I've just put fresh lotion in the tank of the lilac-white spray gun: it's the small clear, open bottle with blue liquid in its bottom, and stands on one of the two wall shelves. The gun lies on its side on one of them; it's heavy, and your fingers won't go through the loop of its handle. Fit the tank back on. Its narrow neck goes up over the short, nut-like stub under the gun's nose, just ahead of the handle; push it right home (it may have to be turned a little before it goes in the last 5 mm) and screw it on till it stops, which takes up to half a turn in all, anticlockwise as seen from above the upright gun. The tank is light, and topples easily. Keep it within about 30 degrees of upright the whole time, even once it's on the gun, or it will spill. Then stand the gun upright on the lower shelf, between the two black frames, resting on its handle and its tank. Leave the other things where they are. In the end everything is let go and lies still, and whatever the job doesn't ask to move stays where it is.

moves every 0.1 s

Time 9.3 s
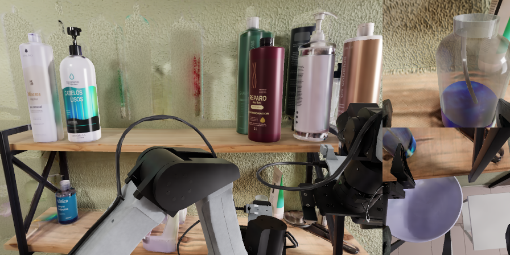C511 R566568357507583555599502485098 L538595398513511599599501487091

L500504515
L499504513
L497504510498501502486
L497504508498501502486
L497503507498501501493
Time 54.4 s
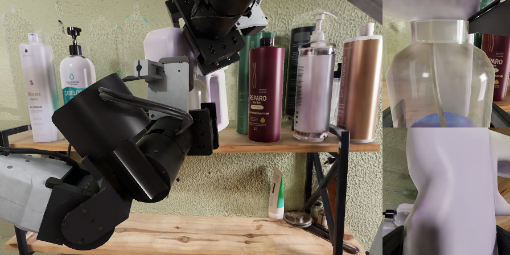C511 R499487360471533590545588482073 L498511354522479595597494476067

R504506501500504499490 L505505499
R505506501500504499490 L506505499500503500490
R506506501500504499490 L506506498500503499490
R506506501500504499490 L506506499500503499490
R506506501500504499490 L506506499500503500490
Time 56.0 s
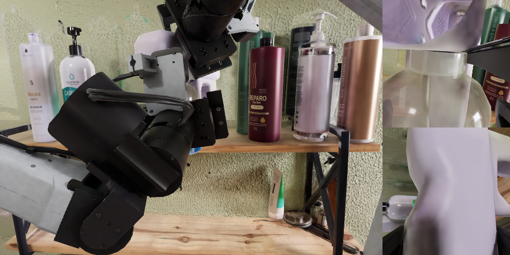C511 R496490358468540586544586476073 L496510353514479597597484483090

R520491511509514497490 L511515498502503510500
R518492510509512497490 L508513492502511508500
R515492509508511497490 L504510486502518504500
R513494507507509497490 L493503478501524494500
R510495506506508498490 L489499472499527488500
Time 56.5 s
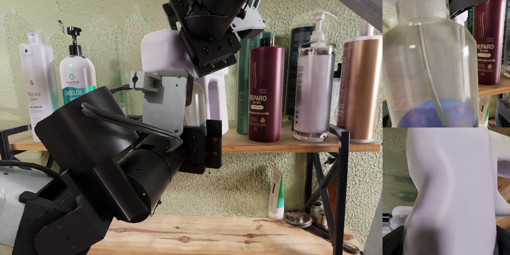C511 R499489360474537589543587476073 L497516350530481594595502470090

R508497505504506498490 L484503469498528489508
R506498504503504498490 L481505468497528489508
R513509496502502500490 L475509482497519491500
R521519489501499502490 L470511497496510493500
R528523483499497504490 L473515505496504496500
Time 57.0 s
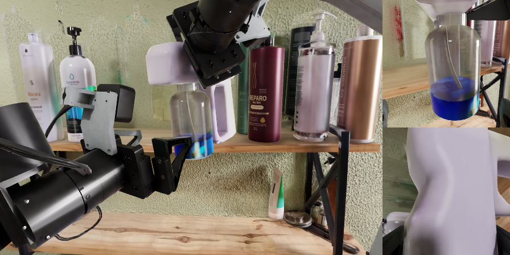C511 R502494359478534591545587478073 L486521341555482581582499443097

R530523482499497507490 L473516512495499496500
R528524484500498507490 L475519516494496496500
R521528487500498505490 L478520517494496497500
R511534489 L482520517492496497500
R504538491500498501490 L485520517491497498500
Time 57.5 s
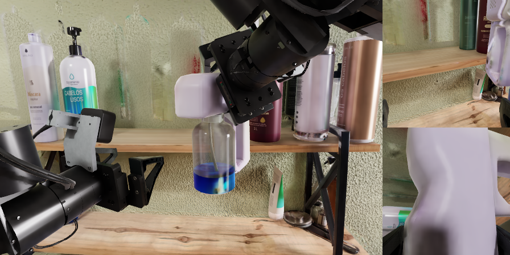C511 R511504353472533590541589480073 L475530348547489588588501453097

R501538492 L488519516491497498500
R501539494 L487518514491498498500
R501538495501500500490 L487520512490498499500
R502535497 L488520511491499499500
R503536499 L488521510491499499500
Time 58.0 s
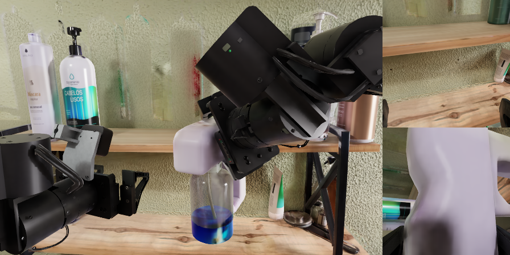C511 R509523349468534589541589481073 L467540357536504593593501464097

R503536500 L486526511490499501500
R503535501502503500490 L486528510490499502500
R502535503502503499490 L495518505494502501500
R502535506502504500490 L504509501497504500500
R504534507502505499490 L506505500498504500500
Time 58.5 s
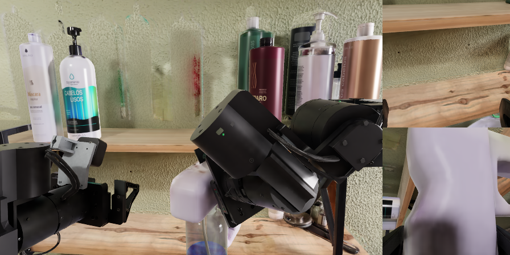C511 R508542349468533589539590480073 L461548360533514593594499467097

R505534513501507498490 L502504501
R506533520501509498490 L500504502
R506530522501509498490 L498503502
R505527528501509494490 L497502502
R503526533500510492490 L498502501
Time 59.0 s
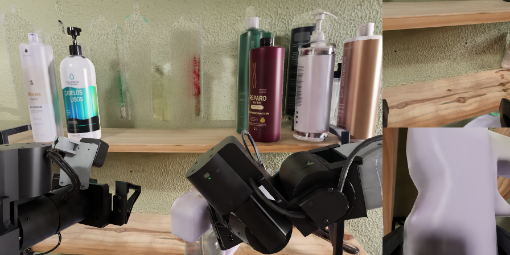C511 R509554356477531592532592477073 L462548360534515593594499466097

R501523534499509492490 L498501501
R502519536499507492490
R502516538498506493490
R501512538497505494490
R500512538497504494490
